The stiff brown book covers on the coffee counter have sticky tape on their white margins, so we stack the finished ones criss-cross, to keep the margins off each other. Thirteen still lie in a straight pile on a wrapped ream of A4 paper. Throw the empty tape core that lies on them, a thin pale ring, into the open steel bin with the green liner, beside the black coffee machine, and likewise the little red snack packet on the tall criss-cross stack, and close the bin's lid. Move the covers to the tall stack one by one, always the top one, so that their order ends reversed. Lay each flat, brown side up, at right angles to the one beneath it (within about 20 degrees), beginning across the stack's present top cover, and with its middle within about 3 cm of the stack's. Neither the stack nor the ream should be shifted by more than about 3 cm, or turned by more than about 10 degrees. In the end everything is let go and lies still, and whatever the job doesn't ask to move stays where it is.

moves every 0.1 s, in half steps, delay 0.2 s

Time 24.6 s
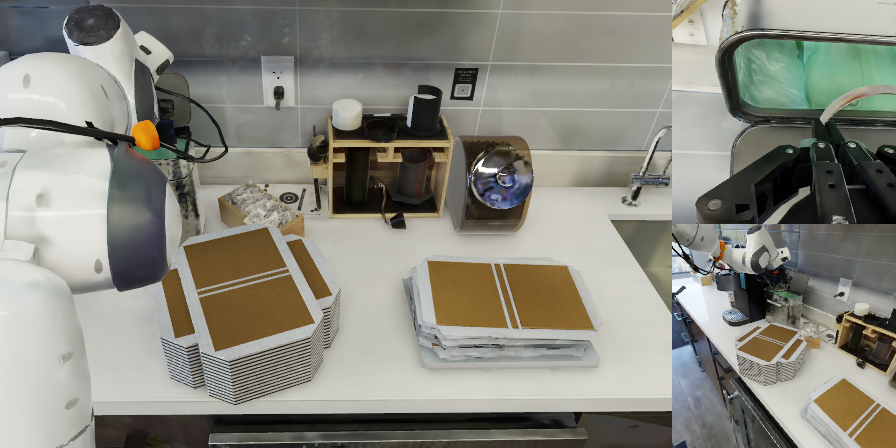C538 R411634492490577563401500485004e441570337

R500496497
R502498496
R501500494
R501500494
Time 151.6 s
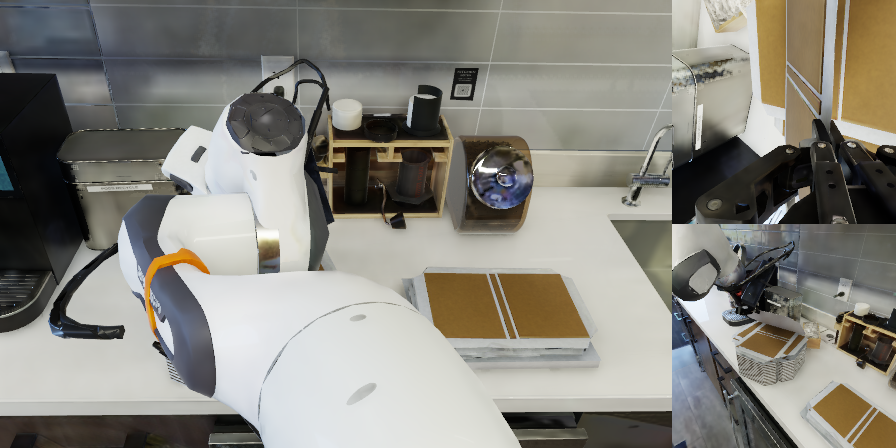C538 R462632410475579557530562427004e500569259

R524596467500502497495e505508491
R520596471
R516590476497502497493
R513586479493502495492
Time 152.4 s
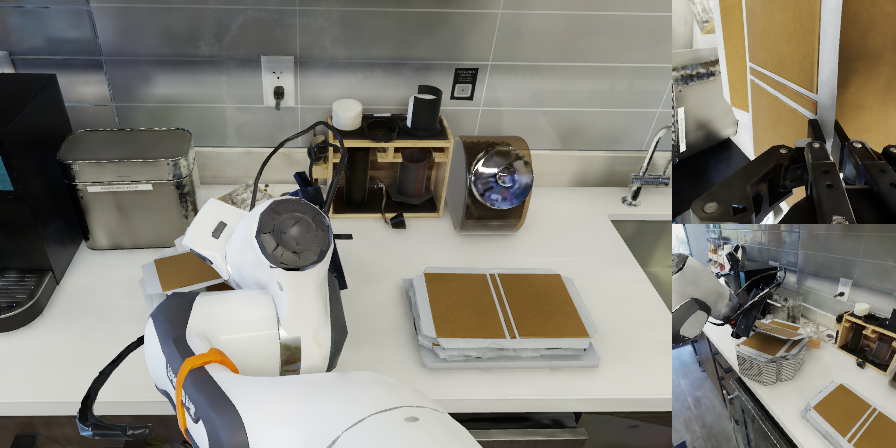C538 R465646403472573562527568432011e503575253

R511562494492502491490
R511554494490502490490
R509546495490502490490
R510540497490502490490
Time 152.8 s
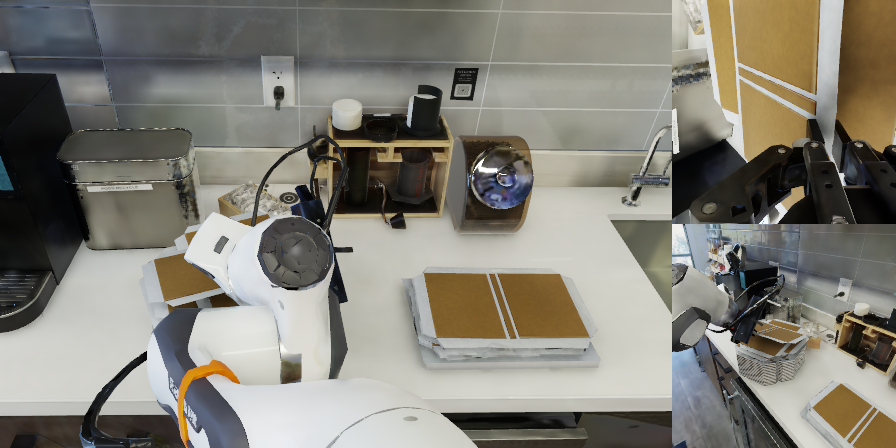C538 R465650403472573562527568432012e502574254

R510540497491502492490
R509538498491502492490
R509538498491502492490
R509538498491502492490
R509534498492502491490
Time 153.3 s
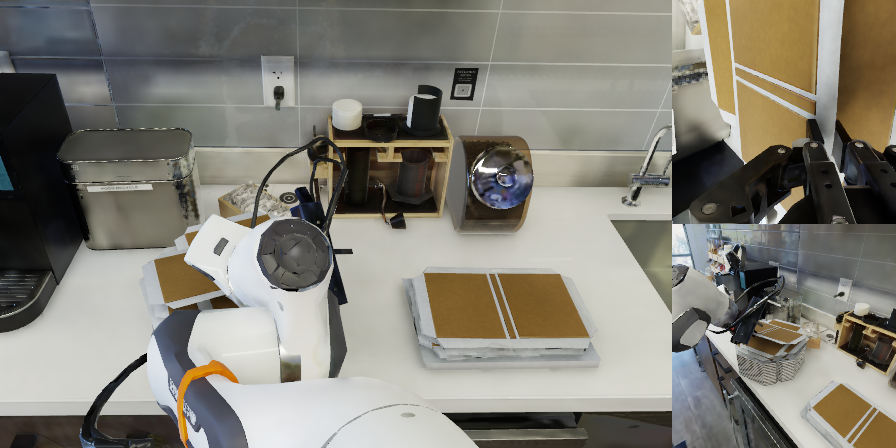C538 R466651402472573562527568432013e502573254

R509528498494502492490
R508520501495502494490e496490517
R505512503
R504502505
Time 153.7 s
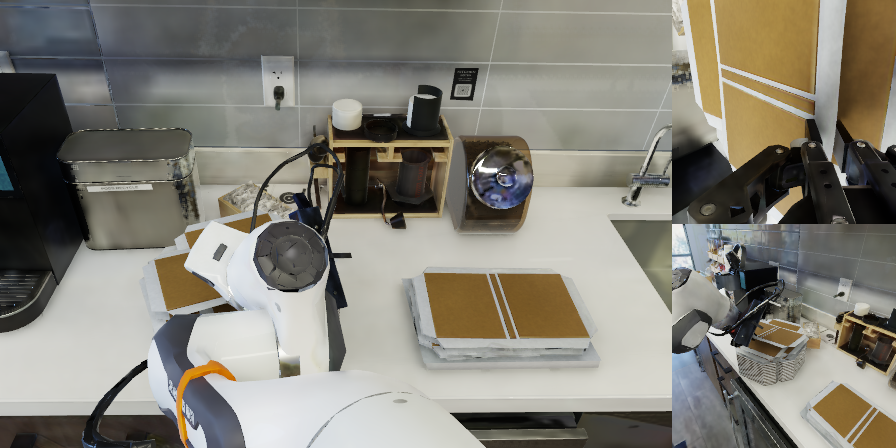C538 R466654402474576560529565430015e501572256

R504496505
R504494505
R503494503
R503494503
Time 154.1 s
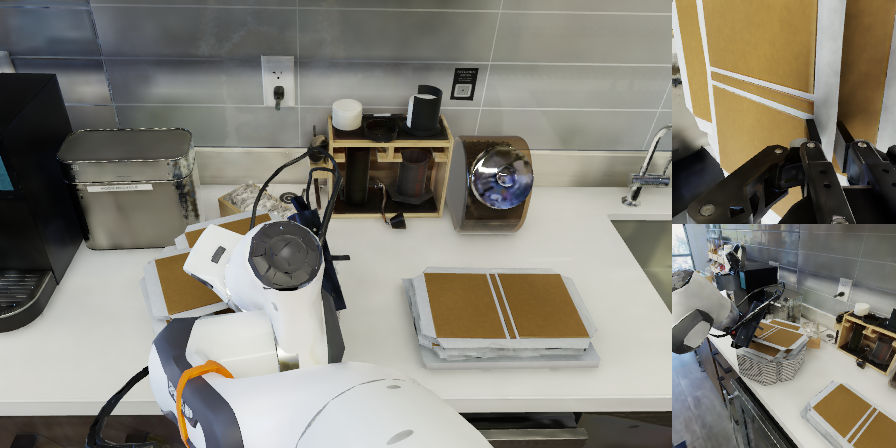C538 R466656402476577559530564429016e501571257

R503494503
R503494503
R503494500
R501494502
R500494500
R500496500
R499496498
R499496498
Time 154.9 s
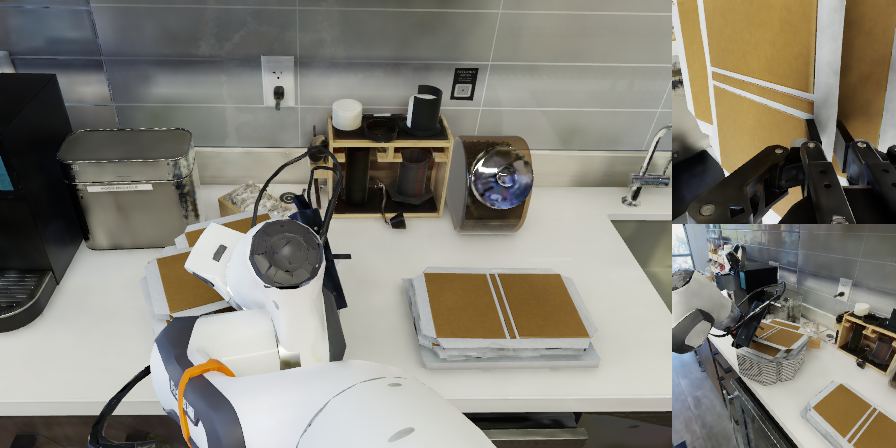C538 R467656402476577559529564429015e501571258

R499496498
R499496498
R499496498
R499496498
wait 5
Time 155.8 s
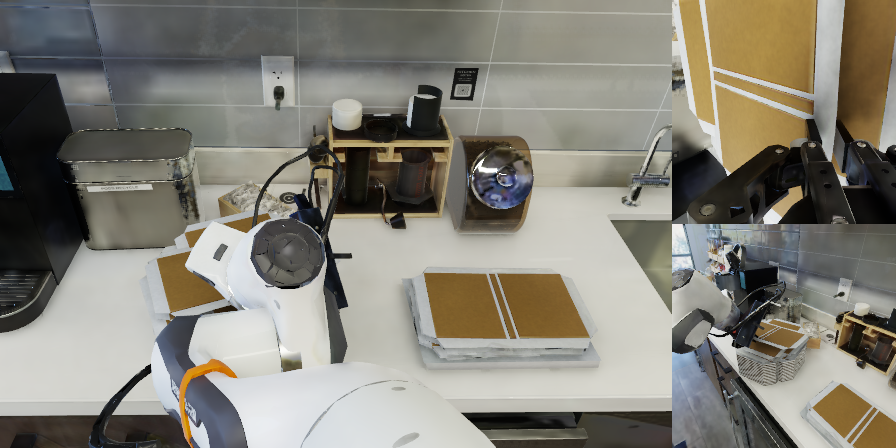C538 R467655402476577559529564429015e501571257

hold
R499500498500500500540
R499498498500500500540
R499488496500500500539
R499476496503500500529
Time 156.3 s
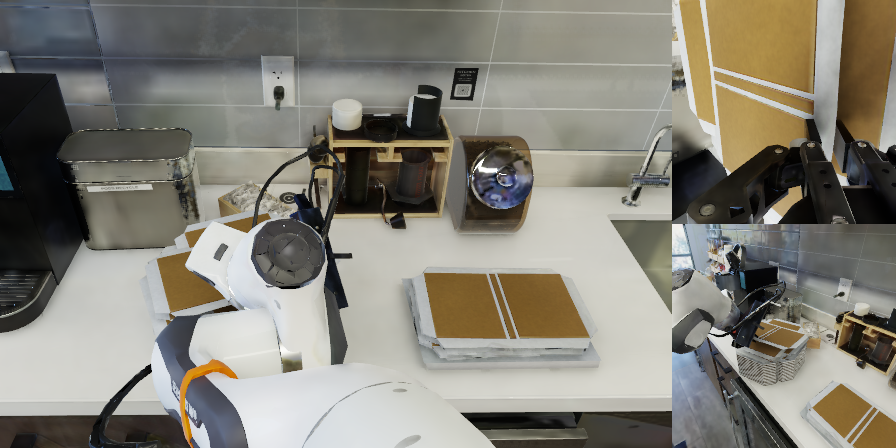C538 R467656402476577559529564429021e501571257

R501444492504500502519
R503418487503500503510
R543406508501508504500
R583402535498518504500
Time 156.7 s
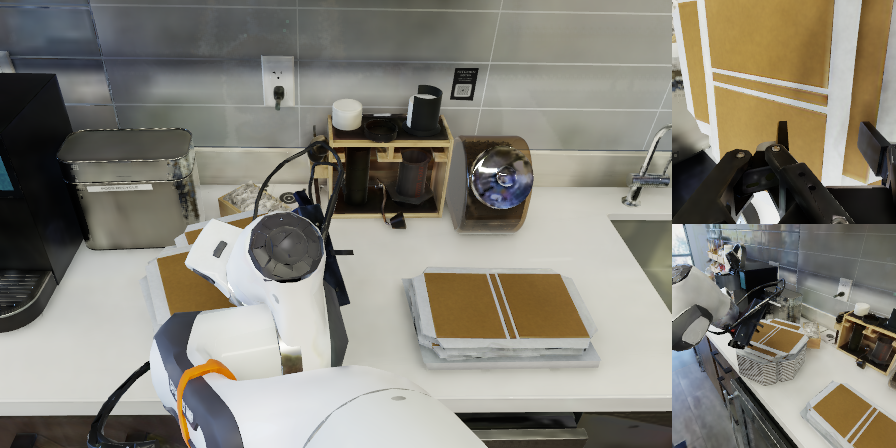C538 R468653401477578558530563428055e501572255

R632432572494528505500
R659462602490534503500e515476587
R675490623487536500500e512464628
R679508638486538499500
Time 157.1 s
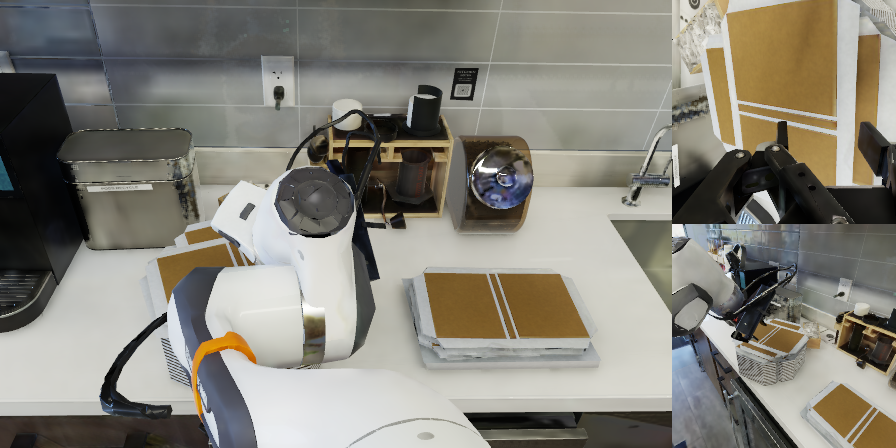C538 R482642404483579559522562425055e501574251

R681518643485540497500
R684522644486540496500
R684526641488540495500
R686532637489538493500
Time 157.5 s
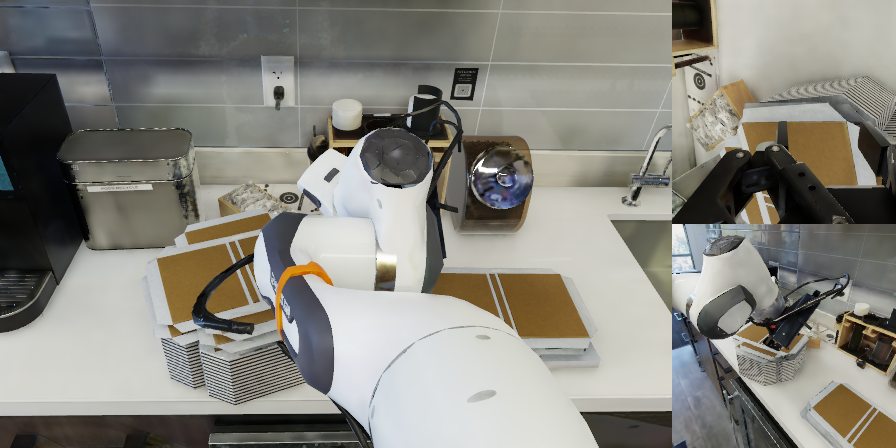C538 R508644419492582556507557418055e505573267

R682540632491538495500
R678548628493536498500
R673558624494534499500
R669572625497532503500
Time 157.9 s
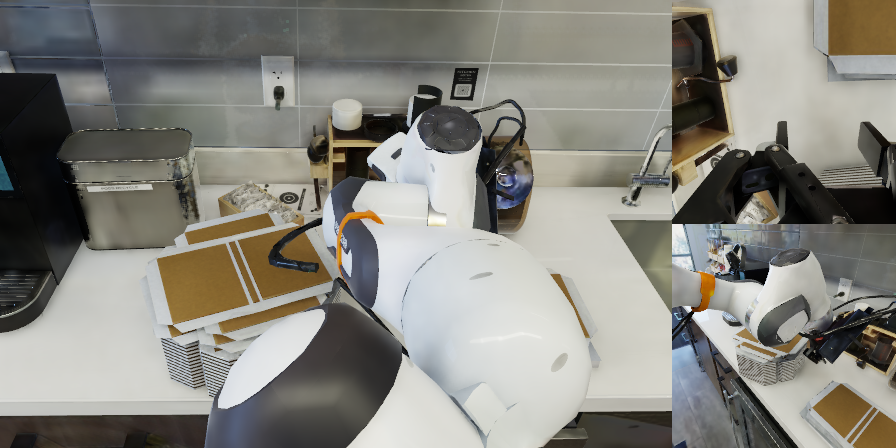C538 R535651437504585552492553415055e508575290

R658584621498528504500
R647596617498526504500
R608604592498520504500e497640635
R575606568498514504500
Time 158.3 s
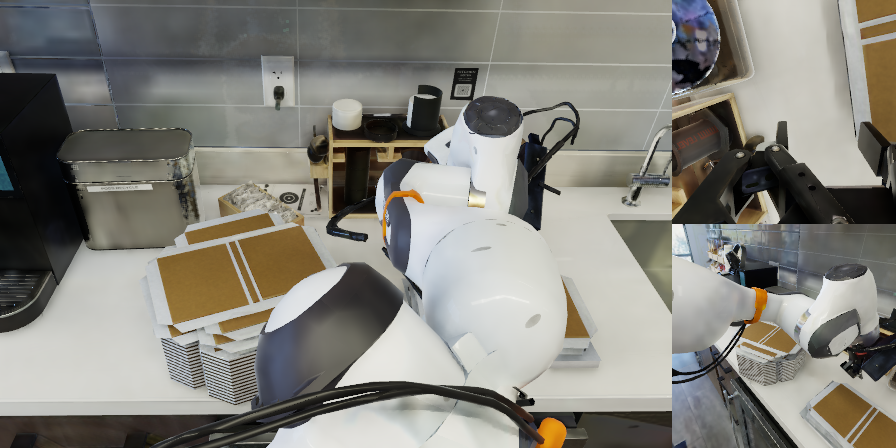C538 R561657451514586549479551417055e510587309

R539598543498506504500
R516582526
R503564516
R497550513
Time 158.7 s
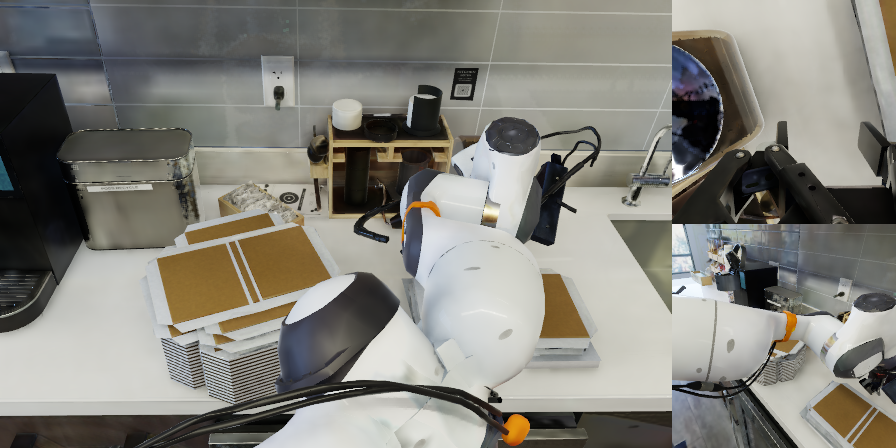C538 R572670459517587547470550419055e511602321

R493536514500494497500
R493528516499494496500
R491524518499494496500
R491522518500494497500
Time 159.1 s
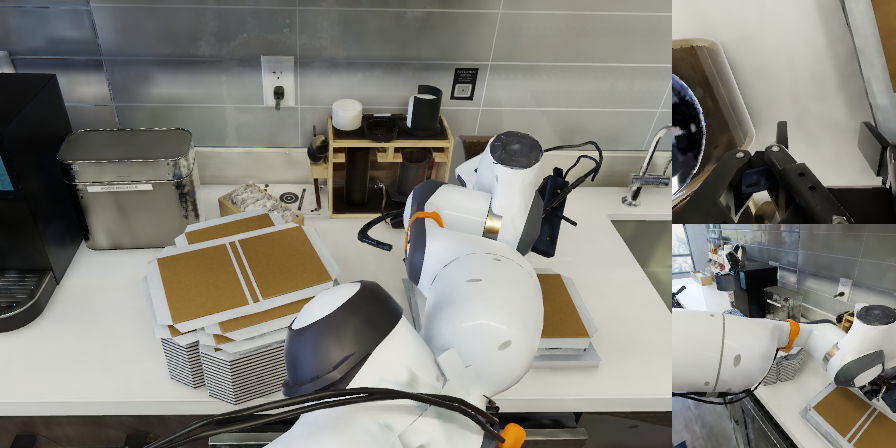C538 R574675458516587547469549419055e511605323

R490522516500494497500
R492522515500494497500
R492520515
R495514512
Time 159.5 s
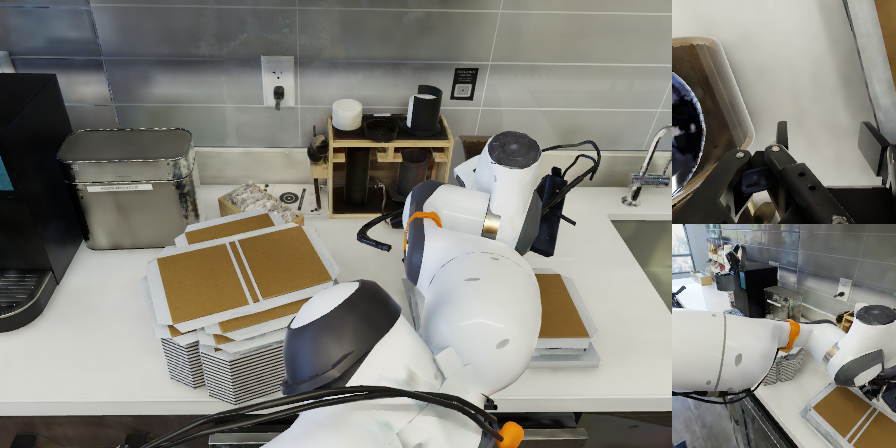C538 R573676459516587546470549418055e511606323

R498506507
hold
R502496499
R500496497
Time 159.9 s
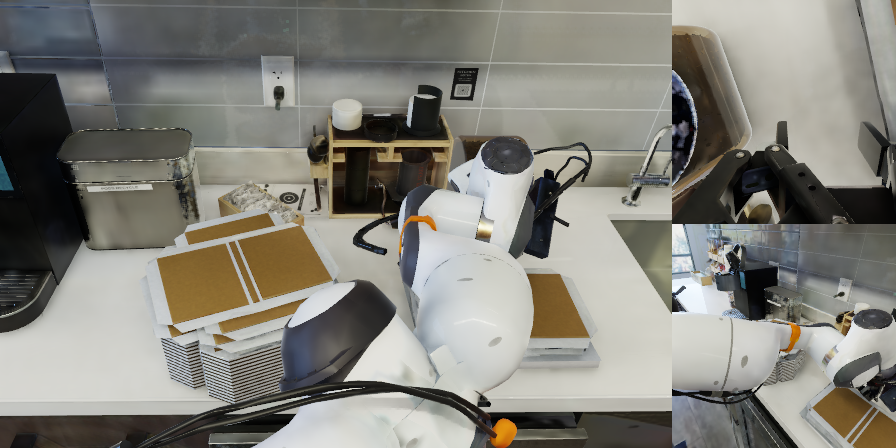C538 R572678461516587547472550418055e510607325

R497498497
R496500498
R496500498
R496500498
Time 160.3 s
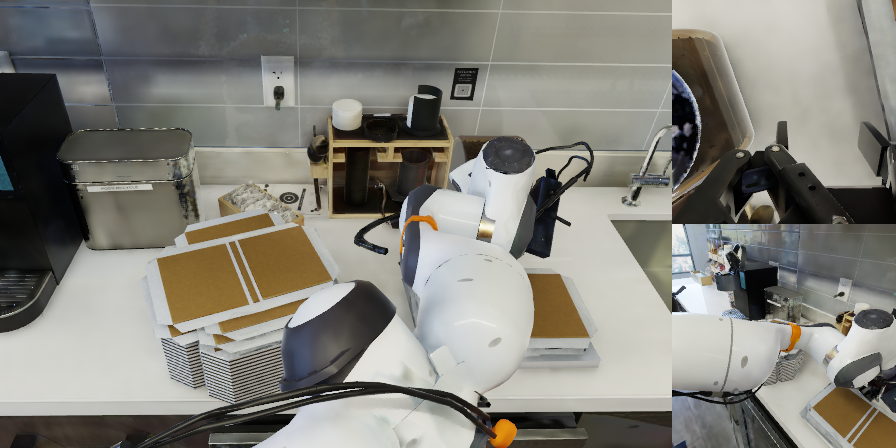C538 R573678461516587547472550418055e510607325

R497500497
R497500497
R497500497
R498500488
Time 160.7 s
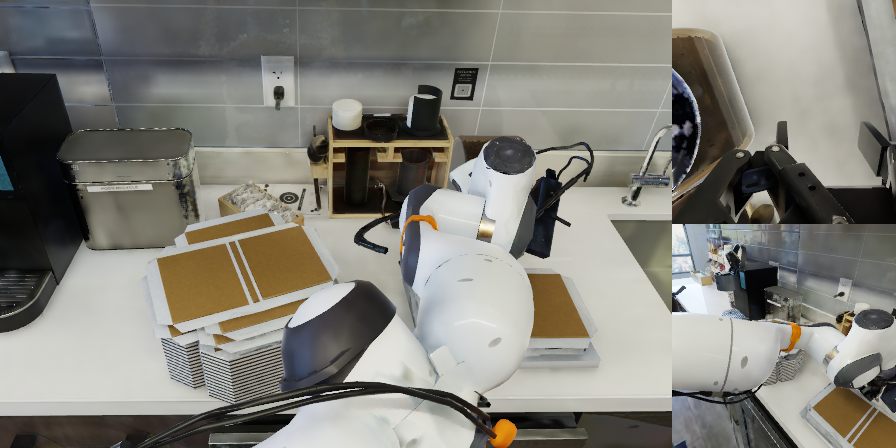C538 R573678461516587547471550418055e511607325

R498500478
R499498467
R497496459
R495494453
R492496447
R491498445
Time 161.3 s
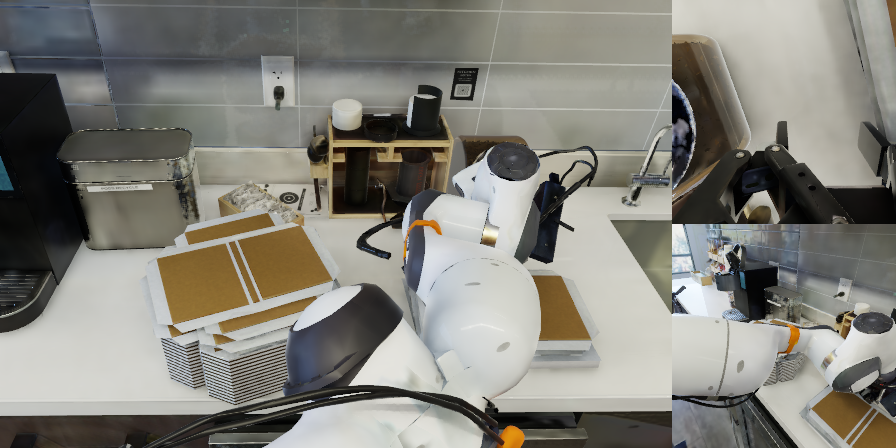C538 R574678459516586548472551419055e512606322

R488500445
R487502443
R487502443
R486502455
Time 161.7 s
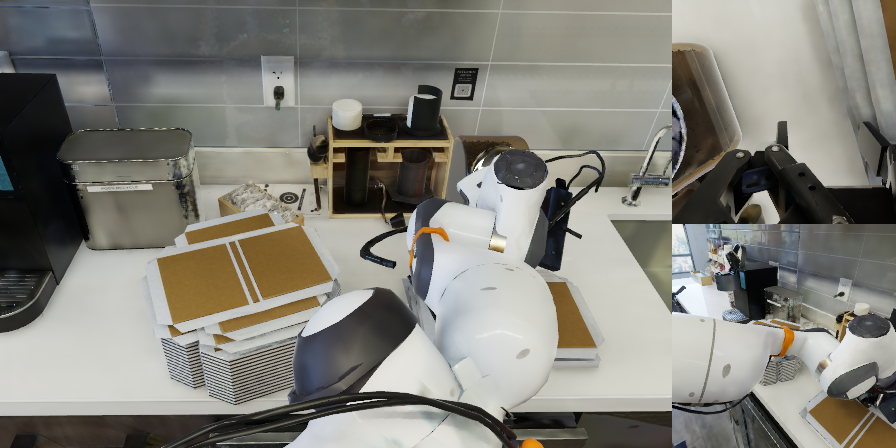C538 R574678453516586549472551419055e514602317

R486500467
R485486479
R484472484
R487456462498500501500
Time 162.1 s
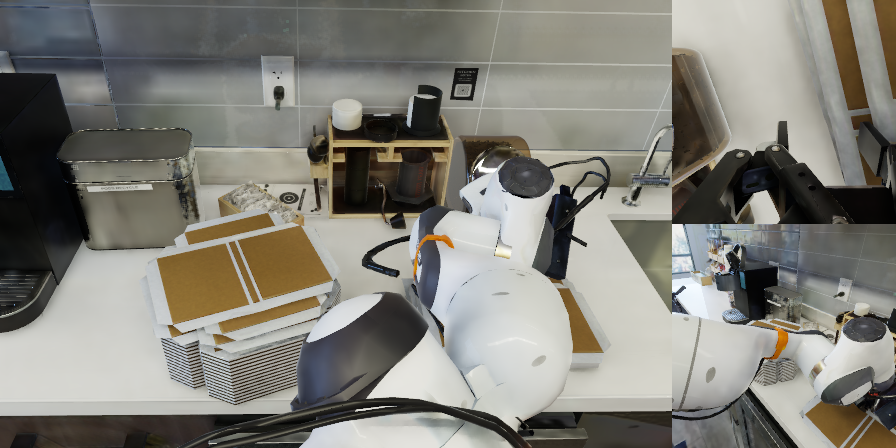C538 R575677449516586549473551418055e515599313

R486442436500498500500
R486456387507490499500
R486476348513480497500
R480500319517470496500
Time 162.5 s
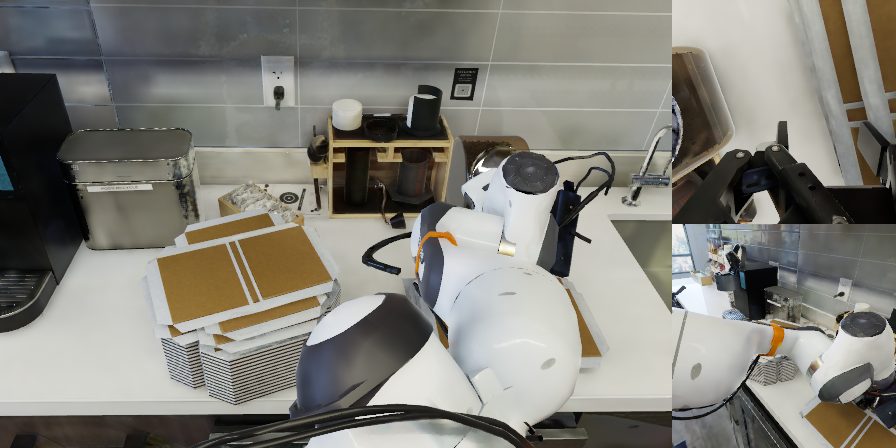C538 R574673445515585550473552419055e515596307

R473514307522466495500e512468298
R464516312525464495500e505494293
R458510324527464495500
R457516357526466497500
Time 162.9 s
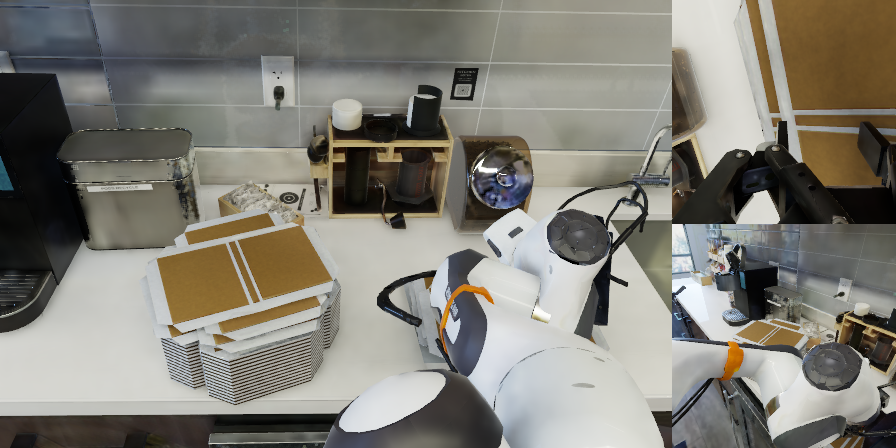C538 R577673420510581558484559421055e518591284

R462520388529468497500
R468530449522476498500
R473536496517484499500
R480516527513490497500
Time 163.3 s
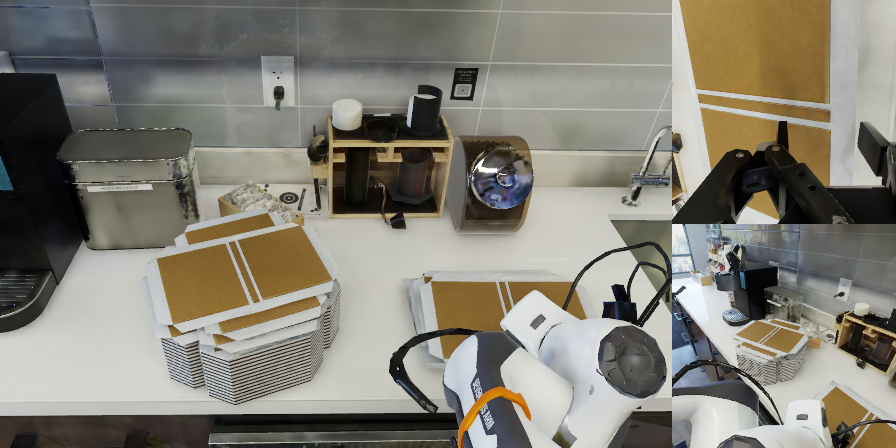C538 R574679395502575566496566425055e518595258

R490500535509494495500
R499488527505496493500
R507484518502498493500
R512484511501500492500
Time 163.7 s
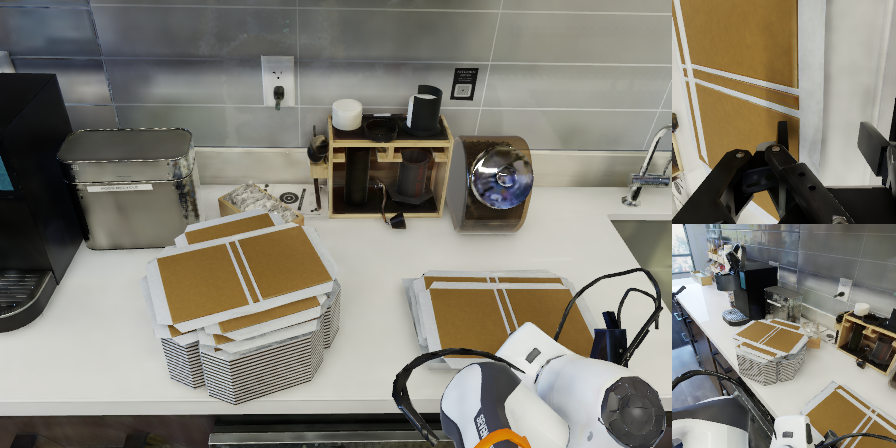C538 R570684395497571570498570429055e519602253

R513484510501500492500
R510486510
R506490508
R504492505
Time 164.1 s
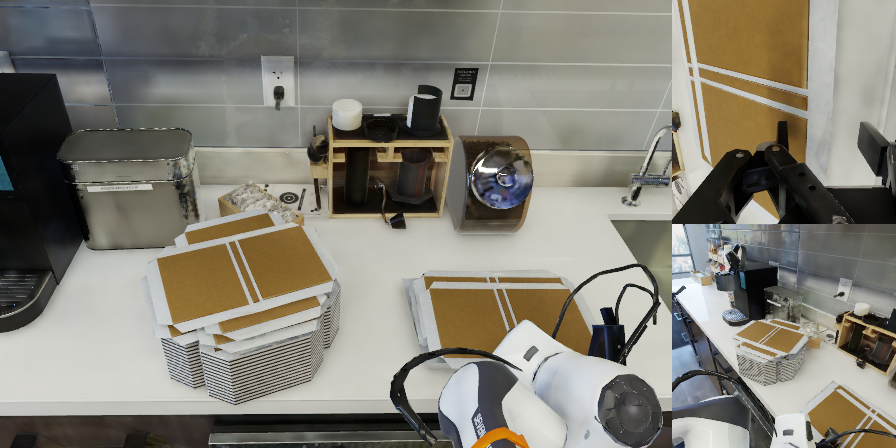C538 R570684396498571571501571429055e520603254

R501496502
hold
hold
R499502496
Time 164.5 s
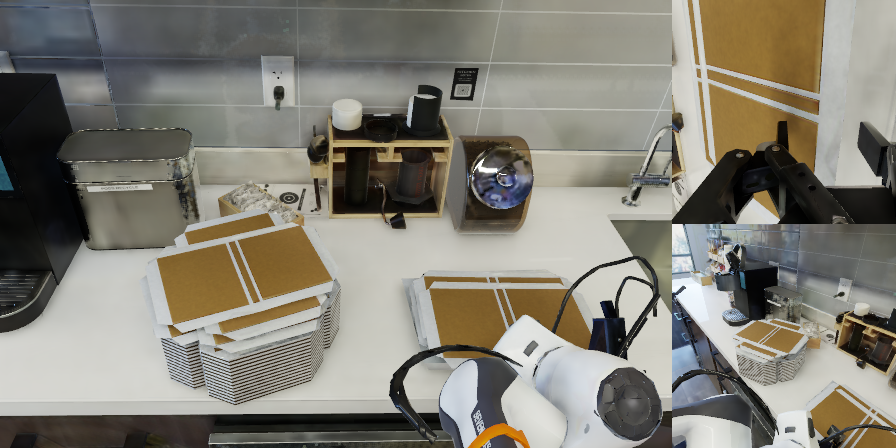C538 R571682397499570571502571430055e520603254

R499502496
R499502496
R499502496
R499502496
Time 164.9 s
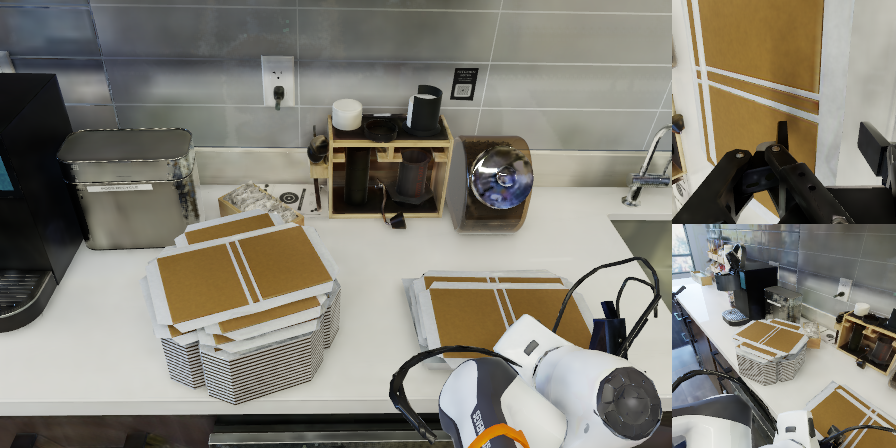C538 R571682397499570571501571430055e520603254

R499502496
R499502496
R500502500498500501460
R499502506498500501460
R498502504498500501460
R500502503498500501460
